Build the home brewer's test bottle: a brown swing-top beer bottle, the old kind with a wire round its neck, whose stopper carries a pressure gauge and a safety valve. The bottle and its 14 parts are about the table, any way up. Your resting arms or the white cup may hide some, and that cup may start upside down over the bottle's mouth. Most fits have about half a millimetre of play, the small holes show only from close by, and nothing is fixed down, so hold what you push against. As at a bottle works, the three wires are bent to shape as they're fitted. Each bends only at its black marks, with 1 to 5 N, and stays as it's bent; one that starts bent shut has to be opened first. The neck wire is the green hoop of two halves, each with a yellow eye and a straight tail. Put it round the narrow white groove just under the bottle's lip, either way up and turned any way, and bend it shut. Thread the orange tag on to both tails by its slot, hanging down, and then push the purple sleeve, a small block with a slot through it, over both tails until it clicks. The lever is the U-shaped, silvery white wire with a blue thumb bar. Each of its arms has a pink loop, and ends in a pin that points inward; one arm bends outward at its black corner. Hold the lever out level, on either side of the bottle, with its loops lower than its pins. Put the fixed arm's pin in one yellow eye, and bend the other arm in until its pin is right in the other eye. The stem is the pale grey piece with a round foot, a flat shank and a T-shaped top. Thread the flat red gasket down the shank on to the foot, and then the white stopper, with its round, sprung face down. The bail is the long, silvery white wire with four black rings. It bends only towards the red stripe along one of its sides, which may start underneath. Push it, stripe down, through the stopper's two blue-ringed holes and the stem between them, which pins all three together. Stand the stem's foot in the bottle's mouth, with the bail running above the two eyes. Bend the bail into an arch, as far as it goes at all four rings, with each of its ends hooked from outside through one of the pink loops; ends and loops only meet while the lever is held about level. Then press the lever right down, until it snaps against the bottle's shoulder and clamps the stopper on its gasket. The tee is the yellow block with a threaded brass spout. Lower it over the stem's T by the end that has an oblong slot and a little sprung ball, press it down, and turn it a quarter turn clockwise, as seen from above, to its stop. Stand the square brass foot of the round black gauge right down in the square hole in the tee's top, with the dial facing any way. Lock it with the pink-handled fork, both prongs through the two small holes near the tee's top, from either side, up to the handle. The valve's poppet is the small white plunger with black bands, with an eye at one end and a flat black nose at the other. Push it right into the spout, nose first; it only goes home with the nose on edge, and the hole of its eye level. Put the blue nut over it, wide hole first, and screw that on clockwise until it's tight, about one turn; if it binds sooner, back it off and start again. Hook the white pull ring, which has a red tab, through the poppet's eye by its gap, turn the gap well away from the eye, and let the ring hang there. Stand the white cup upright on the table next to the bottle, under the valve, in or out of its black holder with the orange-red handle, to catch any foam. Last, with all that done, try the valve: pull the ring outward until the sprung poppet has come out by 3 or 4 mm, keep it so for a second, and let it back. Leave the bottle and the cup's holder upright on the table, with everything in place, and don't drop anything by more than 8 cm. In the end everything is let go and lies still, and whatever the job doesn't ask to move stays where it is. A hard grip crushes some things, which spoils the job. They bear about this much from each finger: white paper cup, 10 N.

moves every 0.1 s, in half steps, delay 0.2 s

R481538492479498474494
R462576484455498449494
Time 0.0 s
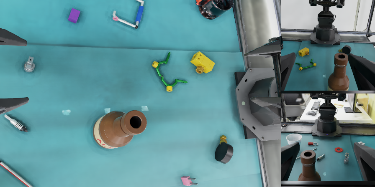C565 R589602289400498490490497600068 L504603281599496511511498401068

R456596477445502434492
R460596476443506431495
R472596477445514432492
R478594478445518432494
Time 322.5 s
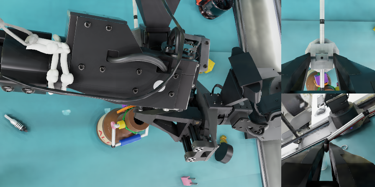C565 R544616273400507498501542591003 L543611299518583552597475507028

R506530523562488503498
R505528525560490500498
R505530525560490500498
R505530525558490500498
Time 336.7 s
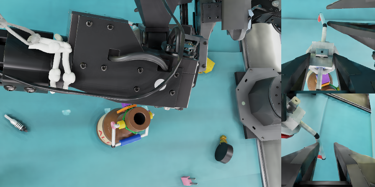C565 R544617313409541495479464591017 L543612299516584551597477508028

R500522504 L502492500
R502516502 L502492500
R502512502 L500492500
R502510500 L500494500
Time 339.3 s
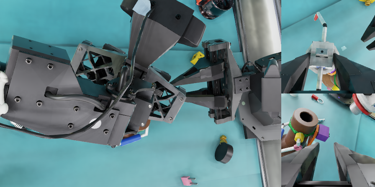C565 R568630285407530478466455583017 L546617290544575549585482451028

R521514494 L541532414534586500490
R506502497 L526520442522556498490
R503498492 L513508471508524499490
R501498492 L505500494502506498490
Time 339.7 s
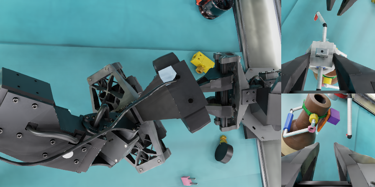C565 R575635285406529483471452583017 L554623276566567535548498412028

R501498490
R501498492
R501500494
hold
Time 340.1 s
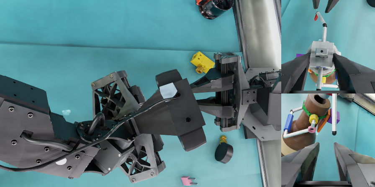C565 R575635284406528483471453583017 L554623274568565532542501409028

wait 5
L500502502
L500504502
L500506502
L500508502
L500508500
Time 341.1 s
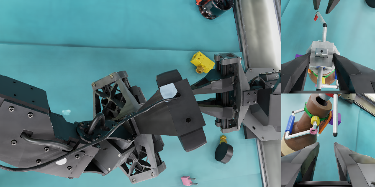C565 R575635284405528482471453583017 L555623274569565532542500409028

L500510500
L500510502
L500512502
L500510502
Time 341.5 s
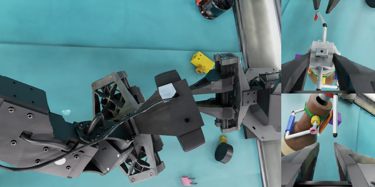C565 R575635284406528482471453583017 L555624274569565532542500409028

L500510502
L500508502
L500508502
L500508502
L502508502
L502506500
L500506500
L500504498
hold
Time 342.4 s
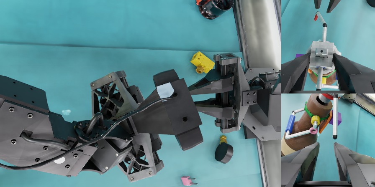C565 R575635284406528482471453583017 L555625274569565532542500409028

hold
hold
hold
hold
